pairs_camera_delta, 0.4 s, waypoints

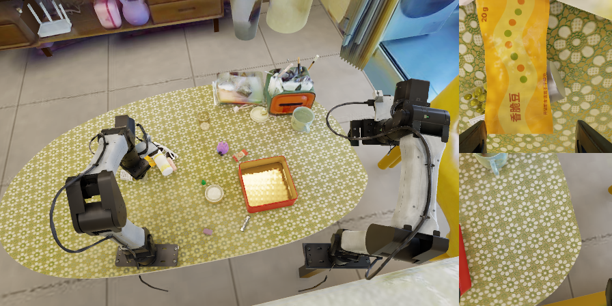R 393 -49 792, 2 5 100, 100 -1 -2, 98. L -335 62 994, -12 43 89, 78 59 -18, 62. Camera 977, -1 -49 -87

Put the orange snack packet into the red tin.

L: position x=-6 y=+1 z=+23 rotation rx=+1.5 ry=-1.0 rz=-0.1 grip=-1
